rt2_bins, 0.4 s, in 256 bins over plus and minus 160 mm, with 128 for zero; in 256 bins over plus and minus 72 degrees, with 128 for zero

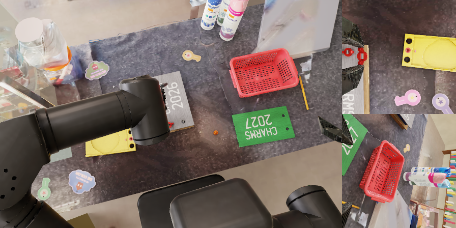R 269 -447 194, 77 30 -57, 37 -93 1, 95. L 364 67 116, 1 0 -100, 100 -1 1, 33. Camera 166 54 931, 25 -6 -97, -25 -97 0

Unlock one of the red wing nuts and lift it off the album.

0 128 128 128 128 128 128 0 129 144 80 128 128 128 194
